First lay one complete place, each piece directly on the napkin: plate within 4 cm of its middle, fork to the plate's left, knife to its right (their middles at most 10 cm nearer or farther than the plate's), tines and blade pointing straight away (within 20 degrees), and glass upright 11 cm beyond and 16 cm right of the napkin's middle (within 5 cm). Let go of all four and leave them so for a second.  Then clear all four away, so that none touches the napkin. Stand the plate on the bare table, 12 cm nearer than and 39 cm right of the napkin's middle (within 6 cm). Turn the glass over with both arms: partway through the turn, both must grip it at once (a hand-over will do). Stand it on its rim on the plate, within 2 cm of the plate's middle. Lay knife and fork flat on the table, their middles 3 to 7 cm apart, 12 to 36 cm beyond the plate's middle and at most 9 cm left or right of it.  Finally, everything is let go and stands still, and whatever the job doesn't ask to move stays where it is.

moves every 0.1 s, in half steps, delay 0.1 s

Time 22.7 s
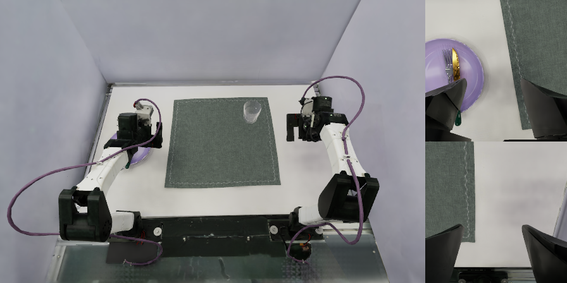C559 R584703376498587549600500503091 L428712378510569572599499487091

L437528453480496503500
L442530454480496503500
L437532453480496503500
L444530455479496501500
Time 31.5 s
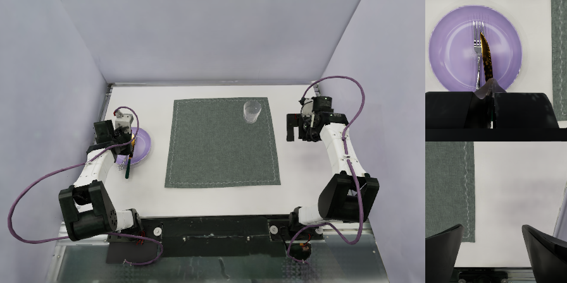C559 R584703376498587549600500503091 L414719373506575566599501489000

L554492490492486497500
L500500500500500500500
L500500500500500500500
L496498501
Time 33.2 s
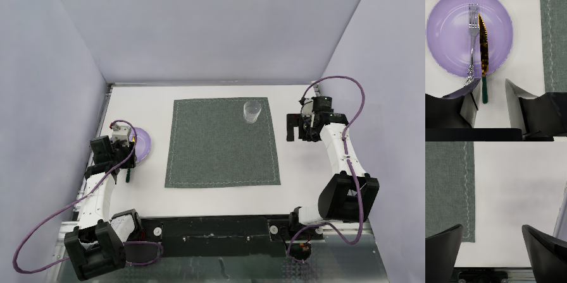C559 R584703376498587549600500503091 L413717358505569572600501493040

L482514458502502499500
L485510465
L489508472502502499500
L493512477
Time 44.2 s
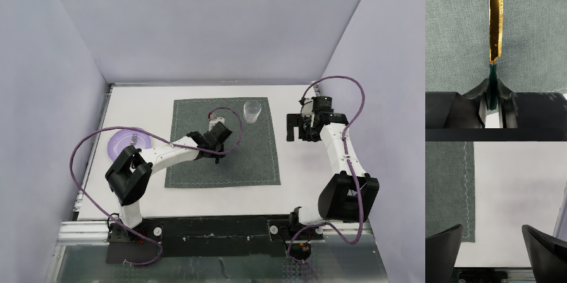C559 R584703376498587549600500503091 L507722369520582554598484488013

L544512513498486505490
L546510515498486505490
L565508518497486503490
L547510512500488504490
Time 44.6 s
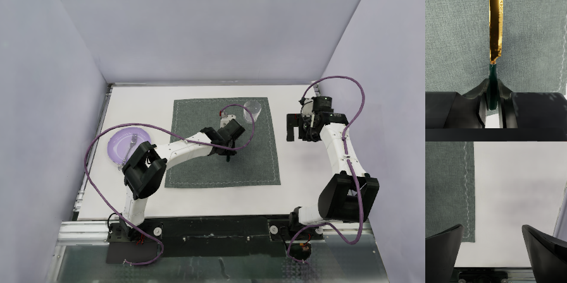C559 R584703376498587549600500503091 L518723371520583552598483490013

L546514508498488505490
L546514508496486506490
L566510516495486504490
L548512509498488505490
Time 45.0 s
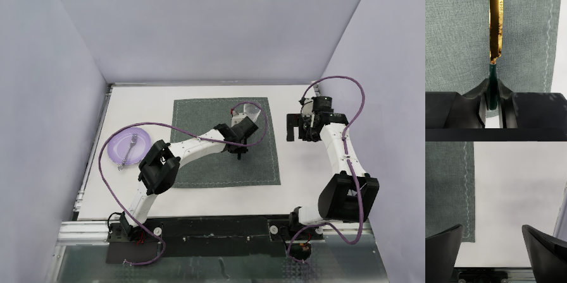C559 R584703376498587549600500503091 L532723374522583551598480491013

L537532503497490508490
L527544503495490508490
L530544510496488506490
L519552510498490505490
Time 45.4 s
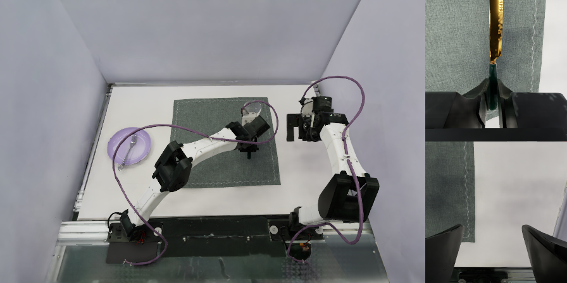C559 R584703376498587549600500503091 L538726375521584549598480492013

L505552502498490507490
L498544501500492506490
L499534503501492504490
L500530504503492503490
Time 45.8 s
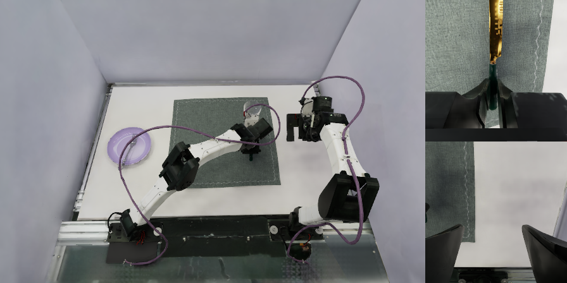C559 R584703376498587549600500503091 L539733375518586547598483493013

L502528506504492500490
L503530507504492500490
L500534506504492500490
L498540505503492503490
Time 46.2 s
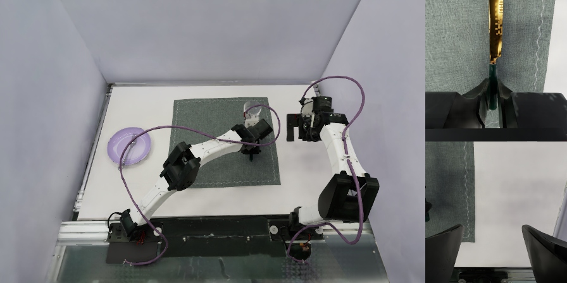C559 R584703376498587549600500503091 L540734376519586548598482493013

L495540504503492503490
L495536504503492503490
L494530502503492503490
L493524503503492503490
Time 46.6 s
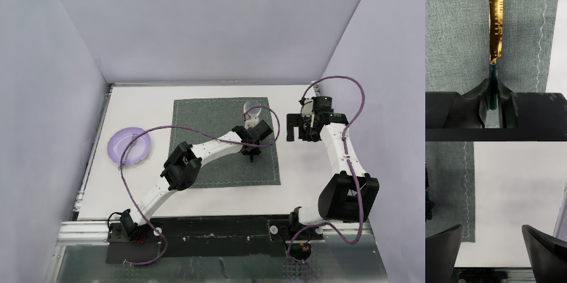C559 R584703376498587549600500503091 L540736376520586548598481493013

L493524503501492504490
L492524501501492504490
L492524501501492504490
L492522501502492506490
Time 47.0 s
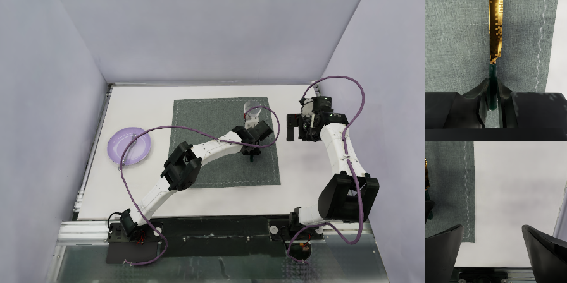C559 R584703376498587549600500503091 L540737376519586548598481494013

L493516503504494505490
L495506504505496502490
L496498506
L498492505
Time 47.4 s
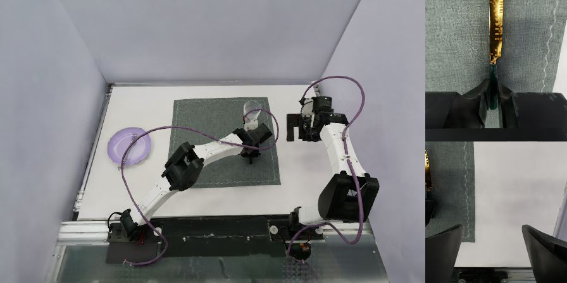C559 R584703376498587549600500503091 L540740376517586549598483496013

L495494504
L494494502
L494494502
L494494502
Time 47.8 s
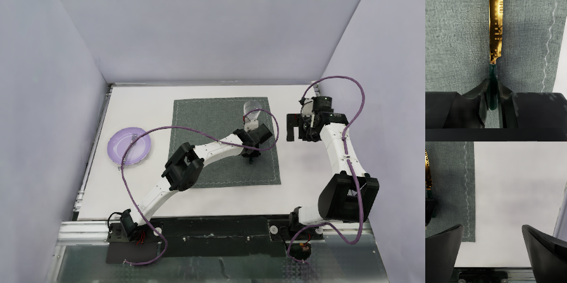C559 R584703376498587549600500503091 L540740376517585549598482496013

L496492500
L496494500
L496494500
L496494500
L497494499
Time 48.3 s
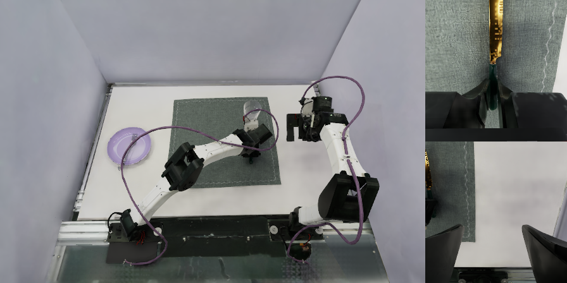C559 R584703376498587549600500503091 L540740376517585550598482496013

L497494497
L497494499
L497494499
L497496499
L497496499
L499496498498500501517
L499496498498500501517
L501496497498500501515
hold
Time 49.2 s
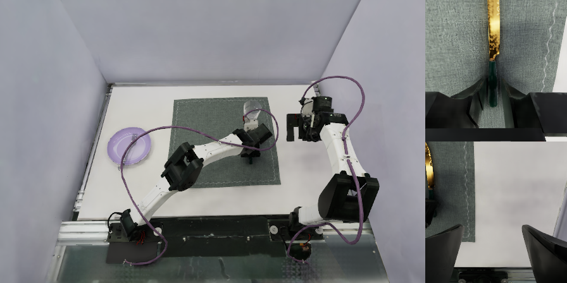C559 R584703376498587549600500503091 L539739376516585549599483496028

L504498500
L505498502
L508498505
L510474505
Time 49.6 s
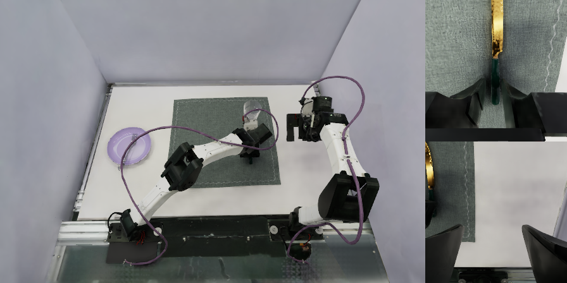C559 R584703376498587549600500503091 L538739375515586549599485496028

L510448505
L505424502
L497414499
L461438493
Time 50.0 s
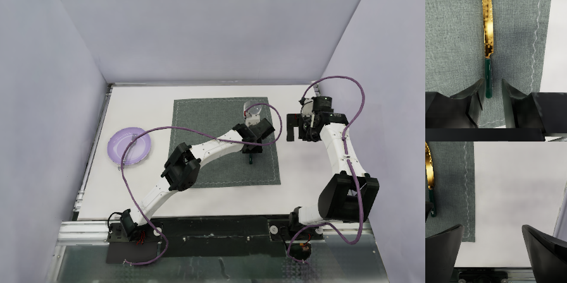C559 R584703376498587549600500503091 L541727377518584551598481496028

L432458489495502508500
L410474489493502509500
L403472498496504506500
L404474502
